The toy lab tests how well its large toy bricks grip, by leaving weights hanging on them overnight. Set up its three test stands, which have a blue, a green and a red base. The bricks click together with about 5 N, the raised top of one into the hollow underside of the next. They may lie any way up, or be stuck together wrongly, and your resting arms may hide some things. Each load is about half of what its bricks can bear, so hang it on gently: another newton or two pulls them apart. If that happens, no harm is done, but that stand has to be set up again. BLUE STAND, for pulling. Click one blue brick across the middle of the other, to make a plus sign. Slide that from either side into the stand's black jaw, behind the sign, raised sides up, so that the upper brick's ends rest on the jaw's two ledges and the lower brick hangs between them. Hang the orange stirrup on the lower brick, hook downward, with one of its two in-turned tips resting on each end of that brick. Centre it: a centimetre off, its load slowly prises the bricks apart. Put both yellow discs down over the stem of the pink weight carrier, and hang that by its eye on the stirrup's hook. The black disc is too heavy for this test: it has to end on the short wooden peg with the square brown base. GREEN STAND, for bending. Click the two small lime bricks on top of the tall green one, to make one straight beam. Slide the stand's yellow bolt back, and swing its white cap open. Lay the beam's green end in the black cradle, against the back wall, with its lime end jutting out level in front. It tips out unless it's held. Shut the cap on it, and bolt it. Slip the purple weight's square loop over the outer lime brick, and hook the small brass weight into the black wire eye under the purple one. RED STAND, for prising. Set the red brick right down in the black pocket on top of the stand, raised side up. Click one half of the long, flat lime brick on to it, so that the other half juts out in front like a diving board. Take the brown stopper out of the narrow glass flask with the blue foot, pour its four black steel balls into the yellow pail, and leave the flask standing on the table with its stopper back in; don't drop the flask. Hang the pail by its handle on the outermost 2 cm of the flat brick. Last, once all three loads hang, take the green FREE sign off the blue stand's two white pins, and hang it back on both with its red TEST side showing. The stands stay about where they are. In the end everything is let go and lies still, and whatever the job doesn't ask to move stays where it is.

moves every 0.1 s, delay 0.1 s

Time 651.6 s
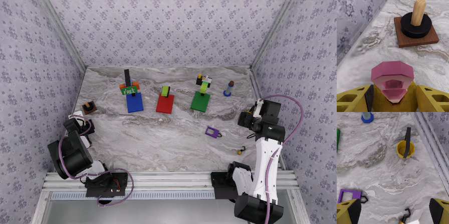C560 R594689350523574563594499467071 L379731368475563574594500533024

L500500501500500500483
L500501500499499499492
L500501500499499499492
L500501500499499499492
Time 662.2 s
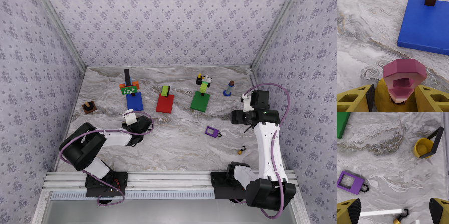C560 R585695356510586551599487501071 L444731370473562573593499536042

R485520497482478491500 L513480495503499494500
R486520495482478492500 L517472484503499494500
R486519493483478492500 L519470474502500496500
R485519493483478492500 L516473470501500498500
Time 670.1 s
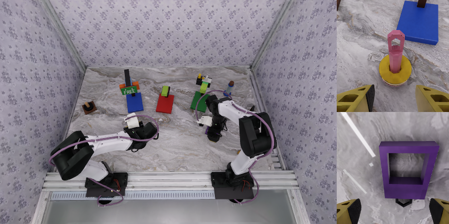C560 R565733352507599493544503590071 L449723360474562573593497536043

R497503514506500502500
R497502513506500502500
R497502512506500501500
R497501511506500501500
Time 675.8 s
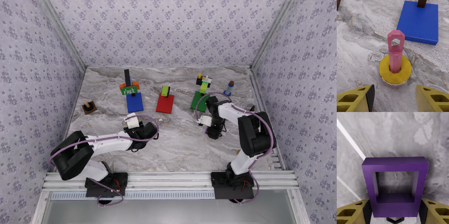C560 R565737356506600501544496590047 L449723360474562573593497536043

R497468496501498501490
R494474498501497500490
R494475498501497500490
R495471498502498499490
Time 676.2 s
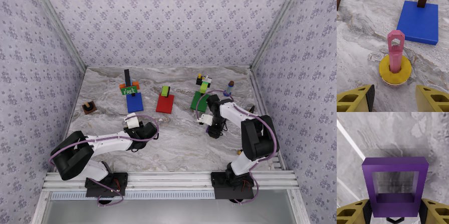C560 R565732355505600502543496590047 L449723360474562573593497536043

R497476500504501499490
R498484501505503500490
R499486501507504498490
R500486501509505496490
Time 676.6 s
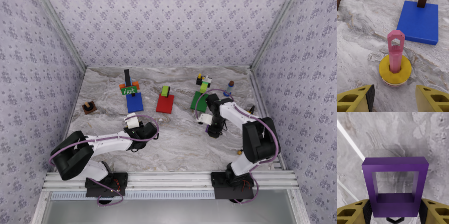C560 R564729355505600504543494590047 L449723360474562573593497536043

R499485504514506495490
R498486508519508494490
R497487512525510494490
R497486516528512495490
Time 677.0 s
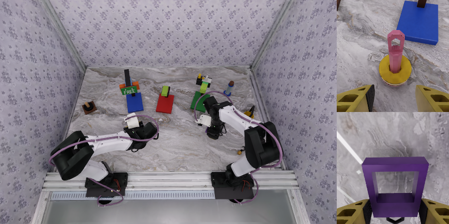C560 R563728353511599512545484588047 L449723360474562573593497536043

R496483519531513497490
R496481522533514499490
R494479522534514501490
R494477522534515503490
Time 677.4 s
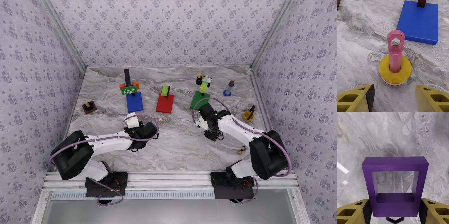C560 R562728353518592534550461577047 L449723360474562573593497536043

R492475523534515506490
R491474525535515508490
R490473526535515510490
R488471528535515511490
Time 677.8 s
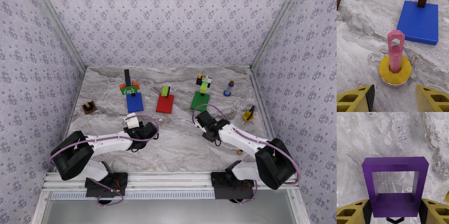C560 R560727355521582554558446561047 L449723360474562573593497536043

R486473530534515512490
R485475530532515512490
R483473532532515514490
R482471533532514516490
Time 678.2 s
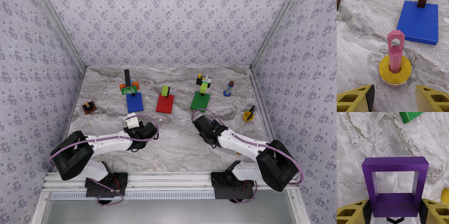C560 R557725360522569569567438541047 L449723360474562573593497536043

R480469534533514518490
R479467534533514519490
R479465533530513519490
R480463532528511518490
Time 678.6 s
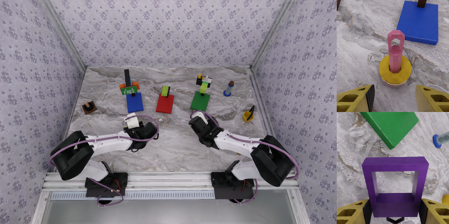C560 R552722367522555581577439521047 L449723360474562573593497536043

R481462530526510518490
R480461530525509517490
R478460531527510519490
R476459532529511522490
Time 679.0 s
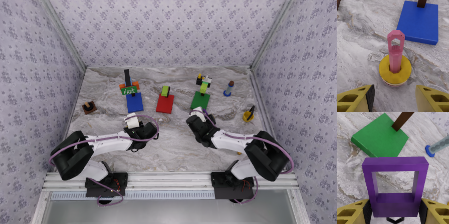C560 R548720373522545586583444508047 L449723360474562573593497536043

R475457533531512525490
R475454532533513527490
R477453530533513528490
R478453527533514529490
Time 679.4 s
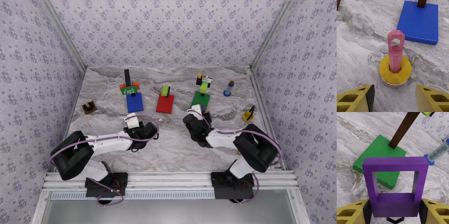C560 R544718379524534591589454494047 L449723360474562573593497536043

R481455524532513530490
R483457521532513530490
R487460518529512529490
R488461516527511527490
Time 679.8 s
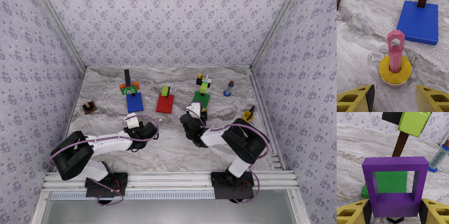C560 R540715384529518594594475476047 L449723360474562573593497536043

R495463515523510523490
R501466514518509518490
R502470514516508516490
R501472515515507515490
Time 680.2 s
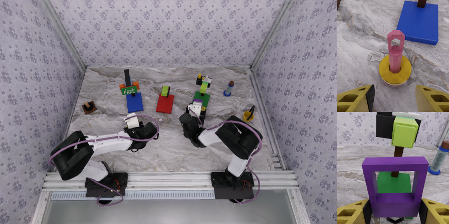C560 R539712386532511594594487470047 L449723360474562573593497536043

R502476516513506513490
R502478516511505510490
R502479515510504509490
R501480516509503507490
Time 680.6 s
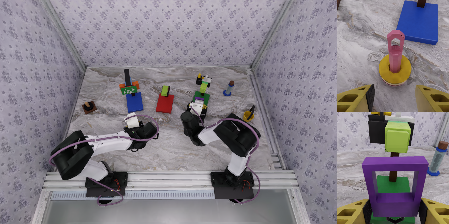C560 R541711389535509593594493465047 L449723360474562573593497536043

R500480516508502506490
R498480514508501506490
R495480512508500506490
R492480511507499506490
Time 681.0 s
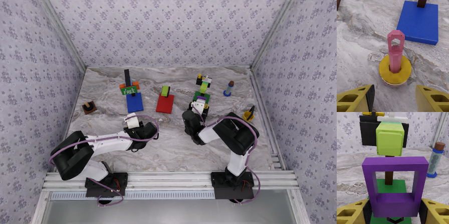C560 R543712391537508592593492463047 L449723360474562573593497536043

R492481510507499506490
R492481510507499506490
R493481510507500506490
R493481510507500507490
R493481510507500507490
R493481509507500506490
R493481509507500506490
R493481509507500506490
R493481509507500506490
R494481509507500506490
R494481509507500506490
R493482509507500506490
R493482509507500506490
R494481509507500506490
R494481509507500506490
R493481509507500507490
R493481509507500507490
R494481509507500507490
R493481509507500506490
R493481509507500506490
R493481509507500507490
R494481509507500507490
R494481509507500507490
R493481509507500506490
R493481509507500506490
R494481509507500507490
R494481509507500507490
R493481509507500507490
R493481509507500506490
R494481509507500506490
R493481509507500507490
R494481509507500507490
R494481509507500507490
R493481509507500506490
R493481509507500506490
R494481509507500506490
R493481509507500507490
R493481509507500507490
R494481509507500507490
R494481509507500506490
R493481509507500506490
R493481509507500507490
R494481509507500507490
R494481509507500507490
R493481509507500506490
R493481509507500506490
R494481509507500507490
R493481509507500507490
R493481509507500507490
R494481509507500506490
R494481509507500506490
R493481509507500506490
R493481509507500507490
R494481509507500507490
R494481509507500507490
R493481509507500506490
R493481509507500506490
R494481509507500507490
R494481509507500507490
R493481509507500507490
R493481509507500506490
R494481509507500506490
R494481509507500507490
R493481509507500507490
R493481509507500507490
R494481509507500506490
R493481509507500506490
R493481509507500506490
R494481509507500507490
R494481509507500507490
R494481509507500507490
R493481509507500506490
R493481509507500506490
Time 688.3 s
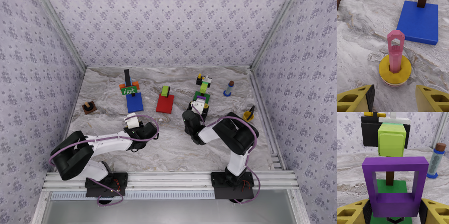C560 R543711391537508593593493464047 L449723360474562573593497536043

R496488506505500504490
R500498500501500501490
R501503498499500499490
R501503498
R501503499
R501502499
R501502499
R501502499
R501502499
R501502499
R501502499
R501502499
hold
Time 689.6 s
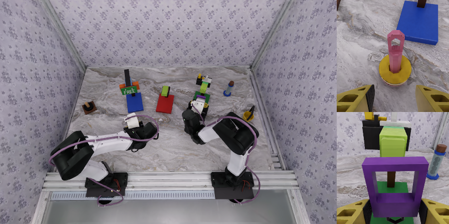C560 R543711391537507593593494464047 L449723360474562573593497536043

R501499503501500501490
R501496507
R501494510503500502490
R500491513504500503490
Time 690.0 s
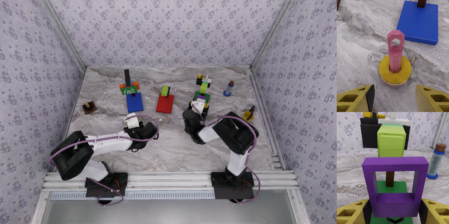C560 R544711392538508592593492463047 L449723360474562573593497536043

R497490511505499504490
R496486512506499505490
R494482514508499506490
R494482514508499506490
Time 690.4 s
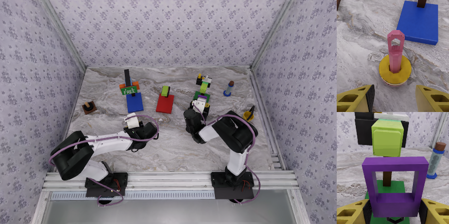C560 R545713393538509592592491463047 L449723360474562573593497536043

R494481515508499507490
R494480515508499507490
R495480515508499507490
R494482513508499506490
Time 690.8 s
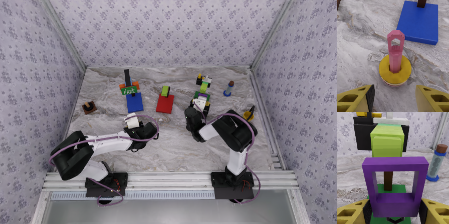C560 R545711396538507592593494463047 L449723360474562573593497536043

R494484510507499505490
R493484509506499505490
R493483508506499505490
R494483508506499505490
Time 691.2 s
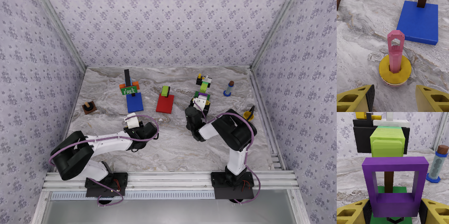C560 R545711396538507592593495463047 L449723360474562573593497536043

R494484507506499505490
R494484507506499505490
R494484507506499505490
R494484507506499505490
R495484507506499505490
R495485506506500505490
R497488504504500503490
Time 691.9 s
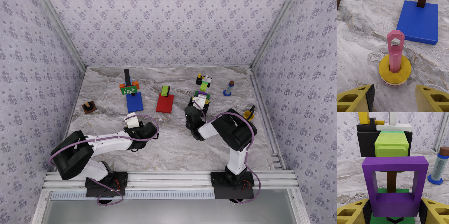C560 R544710397537506593593497463047 L449723360474562573593497536043

R498491503503500503490
R499492503503500502490
R499492503503500502490
R499492503503500502490
R498493502503500502490
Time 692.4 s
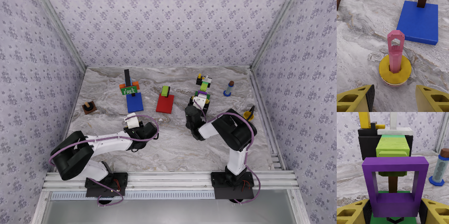C560 R544709398537505593593498463047 L449723360474562573593497536043

R498493502503500502490
R498494502
R499495502
R499495502
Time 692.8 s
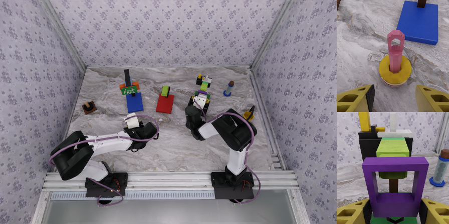C560 R544708398537504593593500463047 L449723360474562573593497536043

R499496502
R499496502
R499496501
R499496501
R499496502
R499496502
R499496501
R499496501
R499496501
R499496501
R499496501
R499496501
R499497501
R499498501
hold
